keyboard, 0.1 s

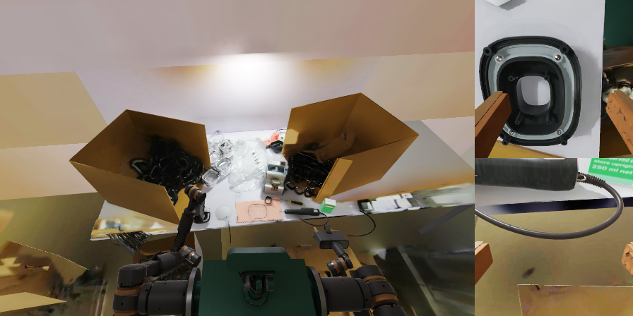R 473 1153 476, -1 61 79, 100 0 1, 72. L -211 1127 550, 10 100 1, 2 1 -100, 52. Camera 1204, -1 75 66, 100 1 0

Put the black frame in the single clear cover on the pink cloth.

L> a5 f7 s1 x7
